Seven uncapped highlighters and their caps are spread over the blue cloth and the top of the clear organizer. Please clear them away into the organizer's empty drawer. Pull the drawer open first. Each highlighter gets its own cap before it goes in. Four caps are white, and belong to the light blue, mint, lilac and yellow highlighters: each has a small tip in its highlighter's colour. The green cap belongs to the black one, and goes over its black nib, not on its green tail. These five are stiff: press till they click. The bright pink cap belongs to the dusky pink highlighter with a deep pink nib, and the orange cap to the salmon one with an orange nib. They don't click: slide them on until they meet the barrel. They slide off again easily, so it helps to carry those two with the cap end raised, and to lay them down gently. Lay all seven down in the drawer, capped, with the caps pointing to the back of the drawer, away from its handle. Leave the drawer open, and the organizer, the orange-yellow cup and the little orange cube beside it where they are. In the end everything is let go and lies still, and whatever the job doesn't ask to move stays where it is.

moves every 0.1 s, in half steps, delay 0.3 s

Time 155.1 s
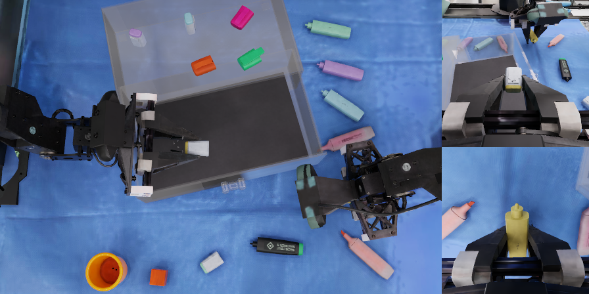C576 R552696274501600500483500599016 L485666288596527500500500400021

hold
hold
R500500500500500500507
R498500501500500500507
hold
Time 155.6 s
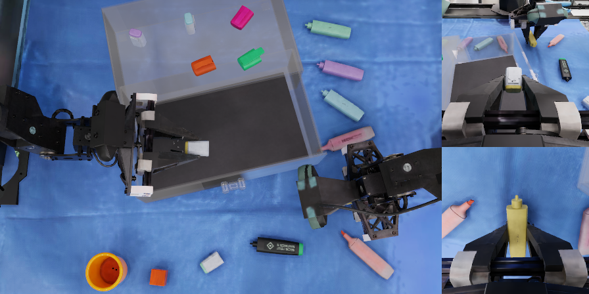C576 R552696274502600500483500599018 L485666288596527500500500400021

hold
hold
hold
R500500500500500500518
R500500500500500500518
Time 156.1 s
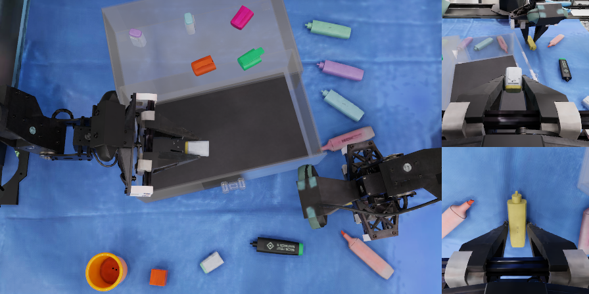C576 R552696274502600500483500599024 L485666288596527500500500400021

R500500500500500500511
hold
hold
hold
hold
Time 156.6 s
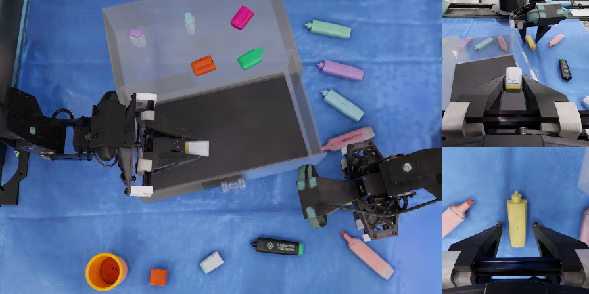C576 R552696274502600500483500599042 L485666288596527500500500400021

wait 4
R498498501506496513500
R498498501512492525500
R499492498512488538500
R499492498509484545500
R499494498498488547500
R501496497490490546500
R502498499480496538500
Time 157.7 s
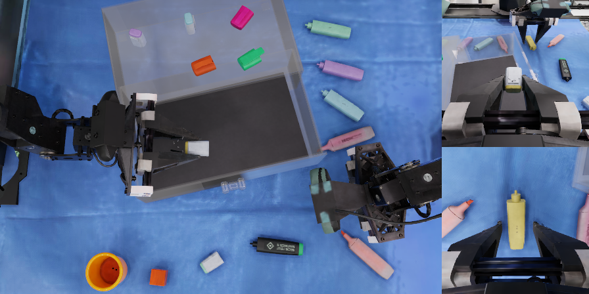C576 R552696274483598506481490598042 L485666288596527500500500400021

R503500498473498531500
R503500501479502519495
R501500502490502510495
hold
hold
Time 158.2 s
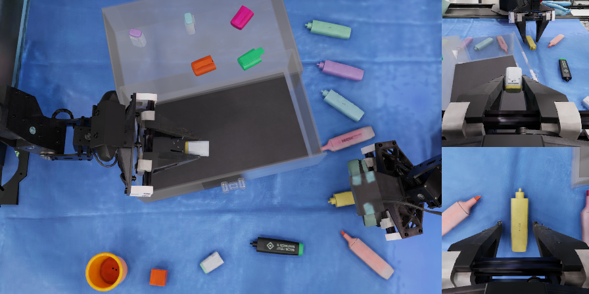C576 R552696273458590493481499598041 L485666288596527500500500400021

hold
R502500503
R501500502500500500462
R499498503500502500462
R501500502500502500476
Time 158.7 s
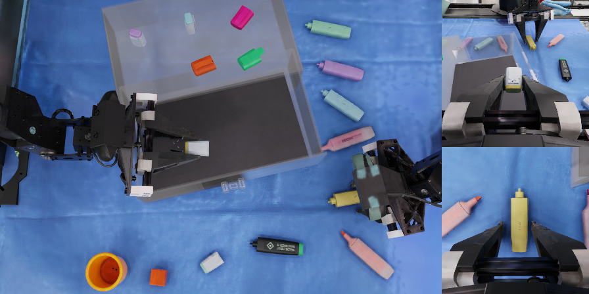C576 R552696273457590491480500598038 L485666288596527500500500400021

R501500502500500500478
R501500502500500500478
R500500500500500500478
R497490499503500501490
R496482498504498502490
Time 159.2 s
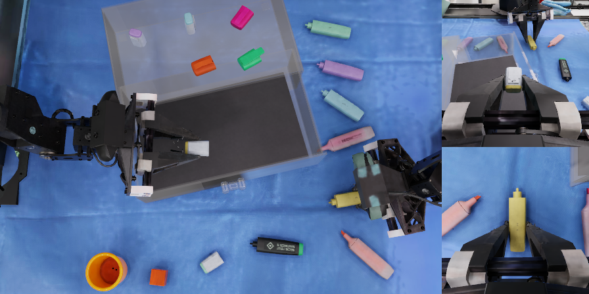C576 R552696273457590492481500598022 L485666288596527500500500400021

R494472499
R490466492
R486464490
R485464489493502500490
R486476490494502499490
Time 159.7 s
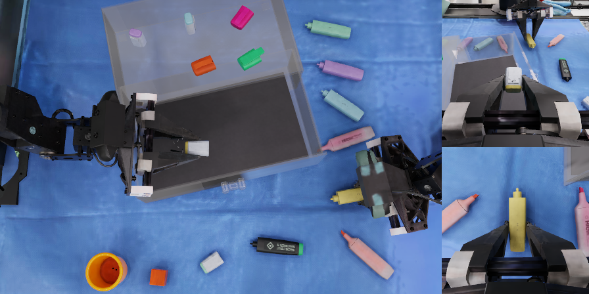C576 R553693275457590494480497598022 L485666288596527500500500400021

R487484492
R487490495
R488492496
R488492496
R488492496
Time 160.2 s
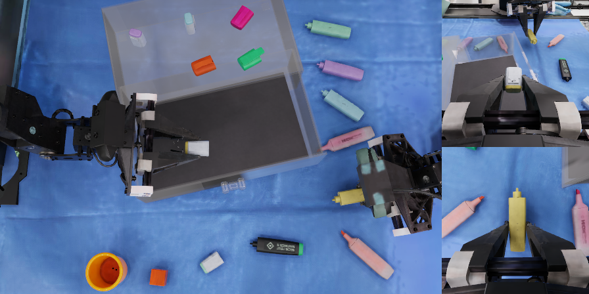C576 R552690274458591493481499598022 L485666288596527500500500400021

R491494497
R493496497
R496498498
hold
hold
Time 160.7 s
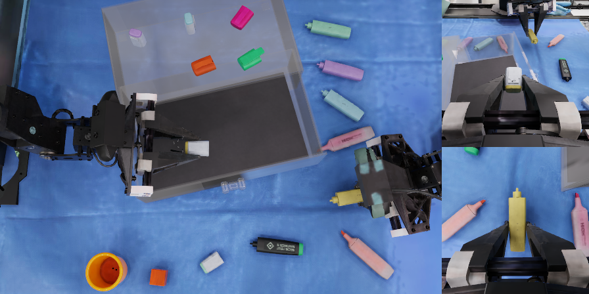C576 R551689273457590492482500598022 L485666288596527500500500400021

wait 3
R487474506497502507490
R475448512497506514490
R469438514497508517490
R465434516497508514490
R461432517499508513490
R455426519497510514490
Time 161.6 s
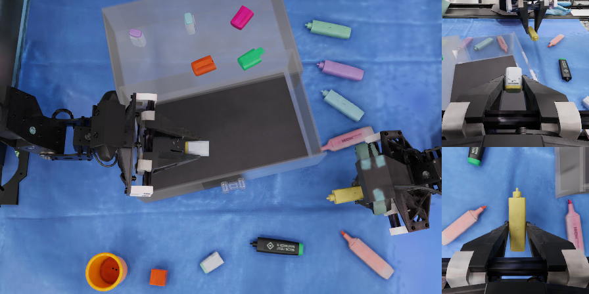C576 R548683274452587492483499599022 L485666288596527500500500400021

R470450513498506508490
R461456517499508506490
R448458523500510500490
R453466520500508500490
R448476523499508496490
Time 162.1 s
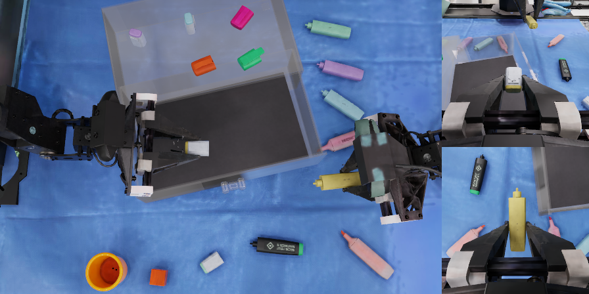C576 R540671277446584494488499599022 L485666288596527500500500400021

R439482527500508493490
R428488532500510490490
R426492534500510490490
R451496521500506493490
R456496518499506496490
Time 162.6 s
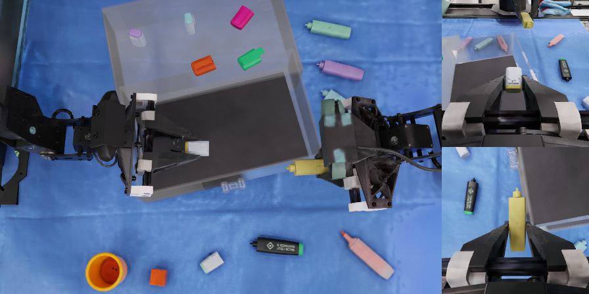C576 R527666283449586498495499600022 L485666288596527500500500400021

R456494518499504496490
R456494520499504496490
R467494515
R473494511
R476492507497502499490
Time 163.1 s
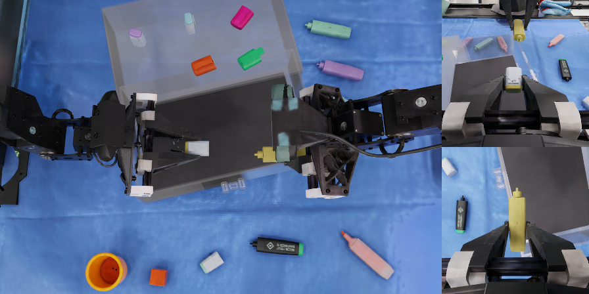C576 R517666287454589500499499600022 L485666288596527500500500400021

R477492506
R477492506
R479492505
R479492505
R479492505
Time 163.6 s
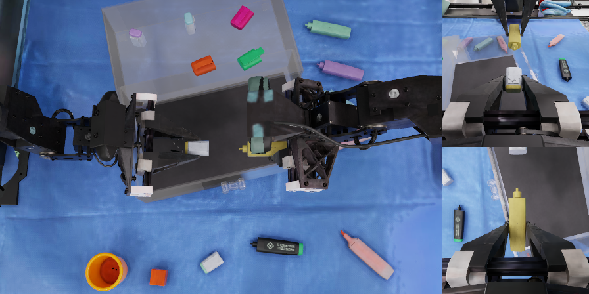C576 R512667289456590500500500600022 L485666288596526500500500400021

R485490506
R491490504
R496490501
R497492502
R497492502
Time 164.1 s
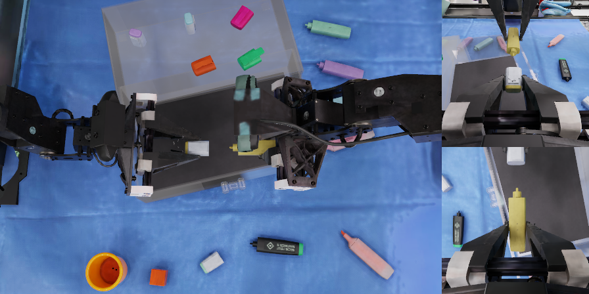C576 R509667289456590500500500600022 L485666288596526500500500400021

R497490502
R497492499
R498494501
R499494498
R499494498
R499494498
R500496500
R500496500
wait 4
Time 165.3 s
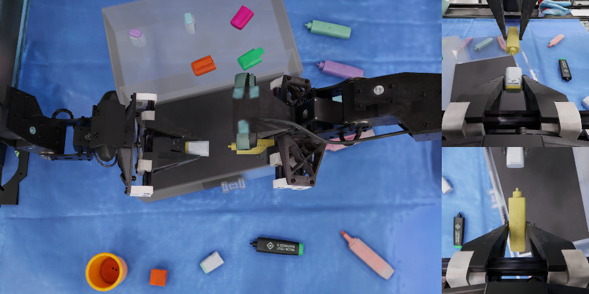C576 R509666289455589500500500600022 L485666288596526500500500400021

hold
R496504501 L505496504
R492506498 L509494506
R491506501 L507494507
R496508501 L505496507
R497510499 L501496509
R497510499 L500496507
R497510499 L500496507
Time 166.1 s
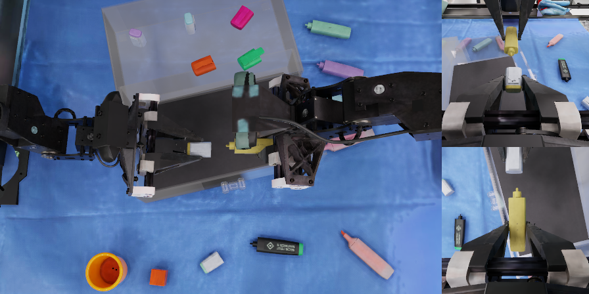C576 R508665289454589500500500600022 L486666288596527499499500400021

R497510499 L501496509
R498508501 L501496504
R498504501 L501496504
hold
hold
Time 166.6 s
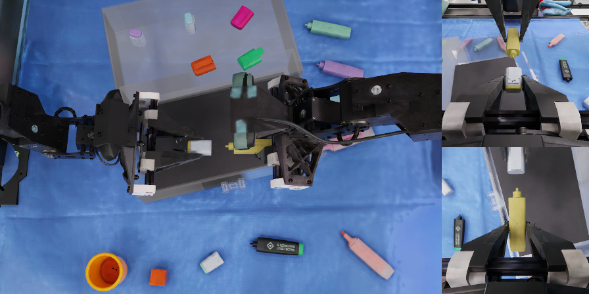C576 R508666289455589500500500600022 L486666289596527499499500400021

hold
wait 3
R500500500501502497490 L502498499
hold
hold
hold
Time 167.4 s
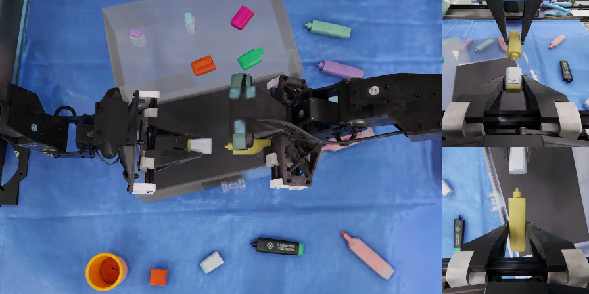C576 R507666289455589500500500600022 L486666289596527500499500400021

R498500501
R496500501 L503500498
R493502500 L506500498
R493500500 L509500499
R488500501 L512502499
R487500499 L515502497
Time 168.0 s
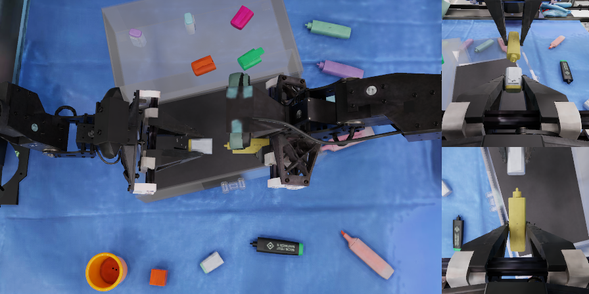C576 R507667290456590501501500600022 L487665289596526500499500400021

R487504499 L518504498
R488504501 L518506498
R488502501498500501490 L515504497
R488500501501500504490 L512504497
R486496500 L511502498
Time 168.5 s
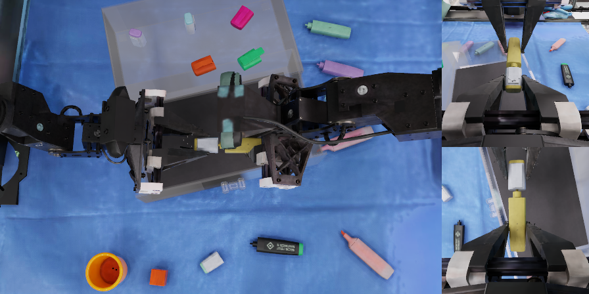C576 R504666290455589501501500600022 L489665289597526500500500400021

R481492501501500509490 L515498497
R477488501501500512490 L518496498
R471482500500500514490 L519492496
R476484500499500513490 L518492495
R477482501499500513490 L518492498
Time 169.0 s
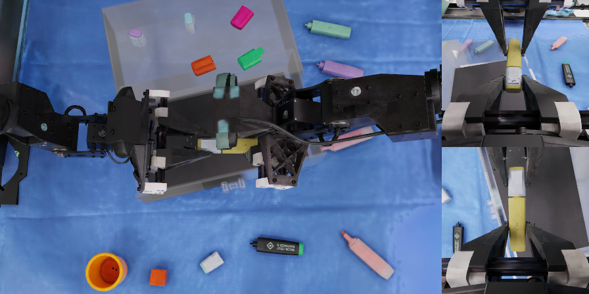C576 R503667290455590501501500600022 L490666289596528500500500400021

R477478501499500513490 L519490496
R477478499501500512490 L519490496
R477478499502500513490 L518488498
R476478500502498513490 L518488498
R477478501500500514490 L517488496
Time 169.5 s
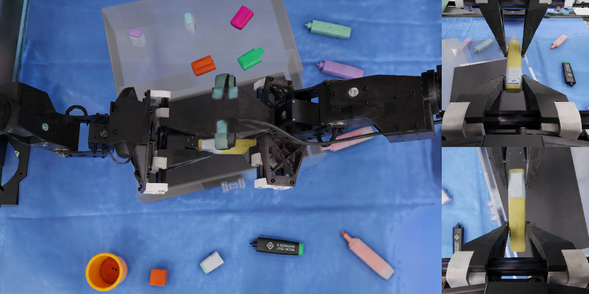C576 R503668290456590500501500600022 L490667289596529500500500400021

R477478501500500514490 L517488496
R477478499499500513490 L517488496
R476476500500500514490 L517488496
R478478500501500512490 L517488496
R476476500500498514490 L518488498
R477478499502498513490 L517488496
R487488499500500507490 L511492498501500497490
R497498499500502500490 L502498499499500498490
L501500497500500500523
R496496501 L503500498500500500523
L502498496499502498519
L502500496
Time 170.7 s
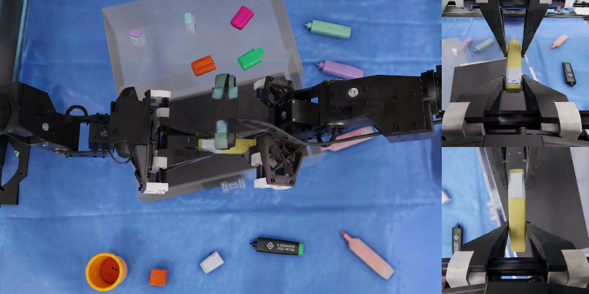C576 R503668290456590501502500600022 L490667290596529500500500400024

hold
hold
hold
R517500500501504497490 L476488504498498504500
R534500501498510494490 L453474506495498506500
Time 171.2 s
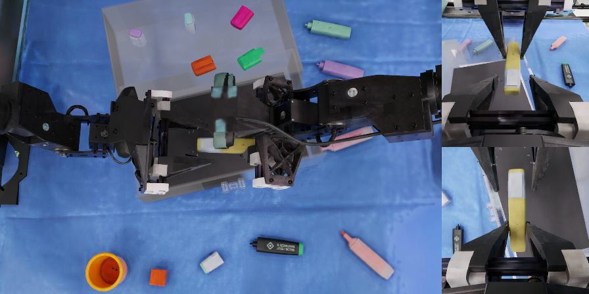C576 R502668290455590501502500600022 L490666289596528499500499400043

R542502508499522491490 L446468524487488516500
R544502511499534488490 L453472542478482525500
R542506512501538487490 L460480551474476530500
R542506512503540486490 L464482554475474531500
R541504513505540489490 L471480549475474531500
R542504515508540490490 L474482547475474531500
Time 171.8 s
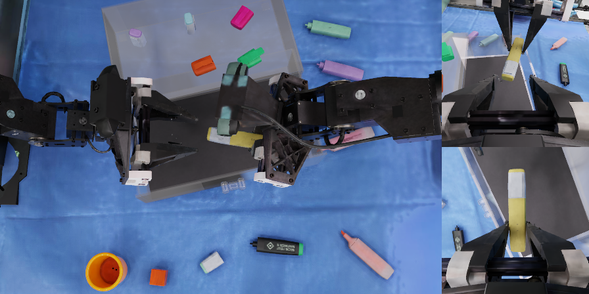C576 R508668293461592508524501597022 L482660295592540504510488401043

R539504515510540493490 L475486549477474530500
R540506516512540492490 L476488550477474530500
R540506516514538495490 L477490547477474530500
R541504518515538497490 L477494547477472530500
R537512516513540494490 L477496547477472530500
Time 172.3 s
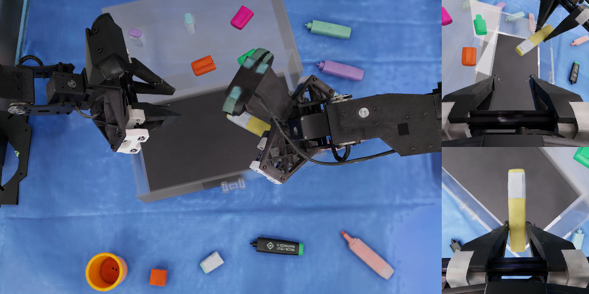C576 R514669296472593523556496583022 L476656306578561513534475409043

R533518514512540492490 L477496547480474531500
R528532510508540487490 L476502546478474532500
R519536506504540485490 L477504545477474533500
R511540505500540483490 L479506544477474533500
R508542502498542482490 L478508542477474533500
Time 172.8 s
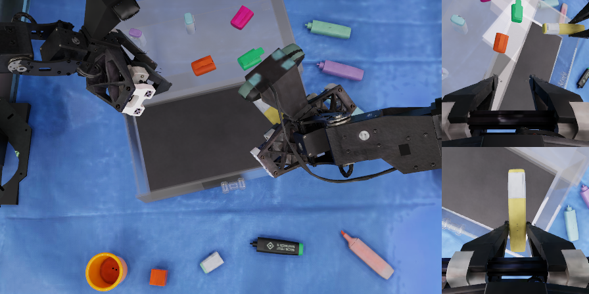C576 R520672299484591537580490559022 L470655316559579515558471424043

R507546507498542479490 L479510541477474533500
R507546514501542477490 L478512539477476533500
R503546539512530475490 L479514536477476533500
R501542558518518473490 L480514535477476533500
R502526549515508480490 L487510523484484523500
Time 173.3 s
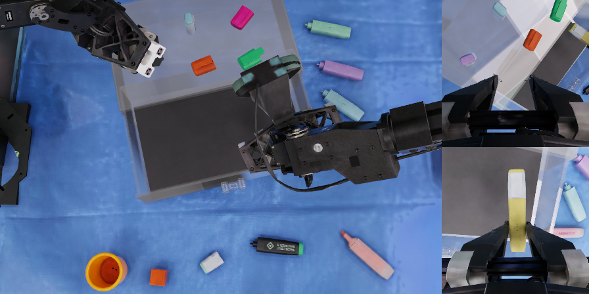C576 R520681299507592538593480532022 L465656325536593510579476443043

R503526539515504487490 L487508521483486521500
R503530532516500492490 L487510521481486522500
R504530527514498493490 L487510521483486521500
R502516518509498496490 L486510522483486521500
R503504512505500497490 L487508521483486521500
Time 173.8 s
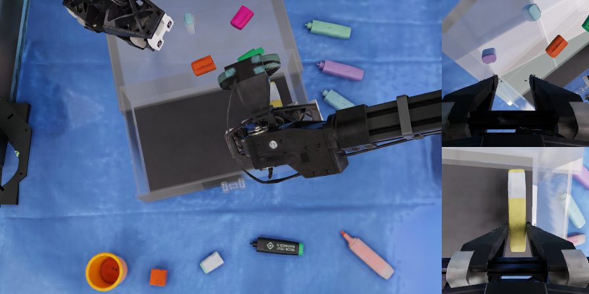C576 R519689307521586546591466522022 L462659331517599500589485458043

R506498508 L489508520485486520500
R507496507 L492506513489490515500
R507496507 L492504510490492514505
R508496504 L492504510489492512505
R506496505 L490504514489492515500
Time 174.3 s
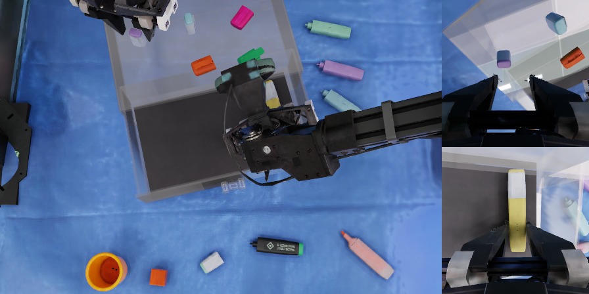C576 R518692309521585548591465522022 L459661335502599490595495469044

R505498504 L489506515489490515500
R504498502 L492502510491492511500
R504498502500500500514 L496500505495496506500
R504500502500500500511
R504500502500500500509
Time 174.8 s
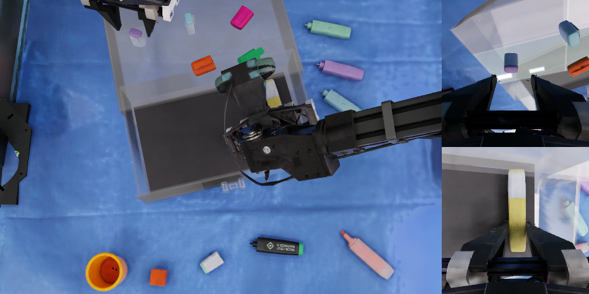C576 R519691309522584549591464522022 L458662337495598483597501474047

hold
hold
hold
hold
hold
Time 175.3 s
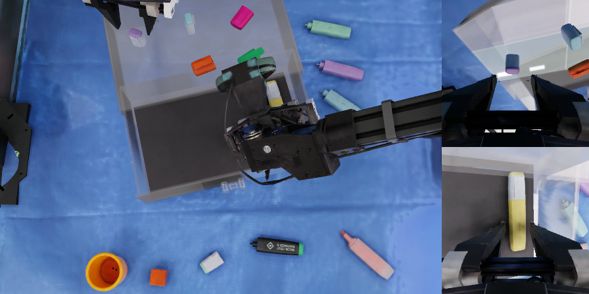C576 R519692309522584549590463522032 L458662338494598482597501475047

R497496499
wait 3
R494486499
R489476498
R482456498
R476440497
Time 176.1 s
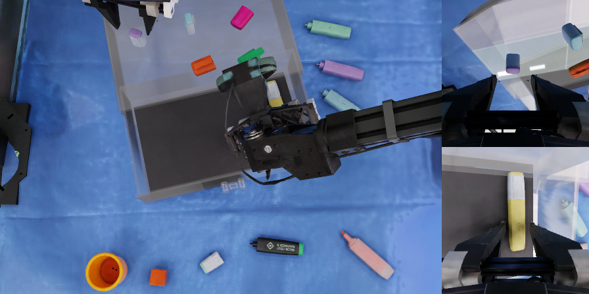C576 R520691309523584549590463521032 L458662338494598482597502475047

R480432492487488506500
R488432489476478507500
R495440489469472511500
R503450491467470513500
R510460493467468513500
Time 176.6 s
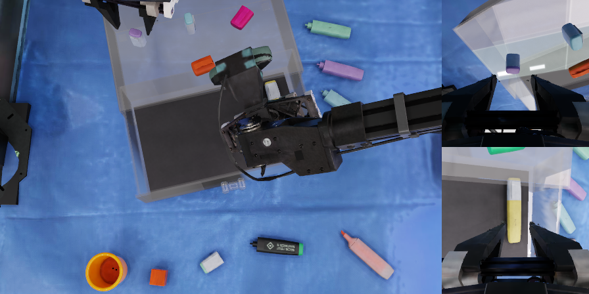C576 R517680308519587546589466529032 L458662338494598482597502475047

R511464495469468514500
R522476507470468513500
R529484514471466515500
R542494527471466518500
R551502536472468519500
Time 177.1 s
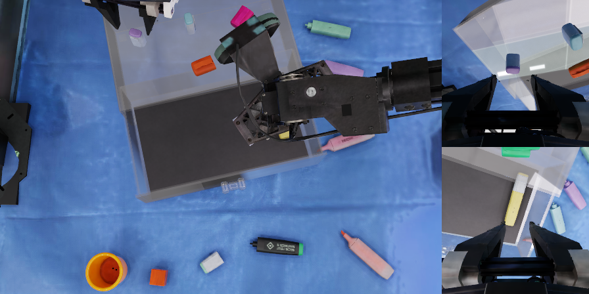C576 R519669308501597526580483557032 L458662338494598482597501475047

R555506542478472525500
R558508545481474530500
R557510544489476534500
R558512545495478535500
R553526542503480532500
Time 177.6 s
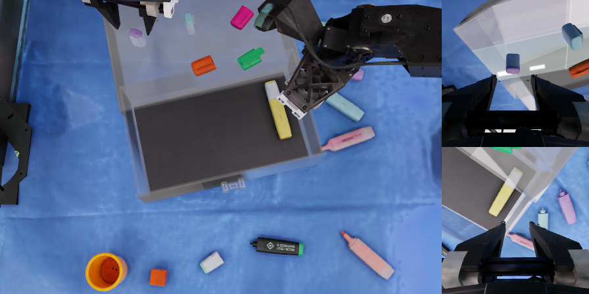C576 R531668316482598506563507577032 L458662338494598482597501475047

R549538539508480529500
R543556534511480519507
R536566531512482514507
R520552518507492507505
R516554513506494501506
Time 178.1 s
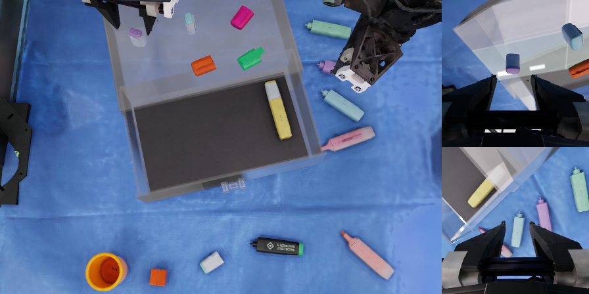C576 R544672326459591504543515589034 L458662338494598482597501475047

R517558510508490497505
R520558511508488497500
R516546509503494498500
R513540508502496496505
R511540505503496493505
